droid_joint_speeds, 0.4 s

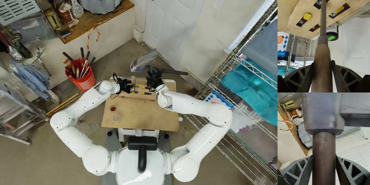R joints 34 -52 -51 -113 49 12 -44, 584 -40 383, 89 45 3, 13 -31 94, 32. L joints 8 -35 5 -94 100 -20 15, 552 59 218, 49 -71 -51, 81 59 -3, 30. Camera -31 25 1220, 45 -1 -89, 3 -100 2

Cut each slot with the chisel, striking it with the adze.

[-0.04, -0.08, 0.03, 0.21, 0.02, -0.09, 0.10, 1.00, -0.07, 0.10, -0.01, 0.04, 0.02, -0.03, 0.16, 1.00]
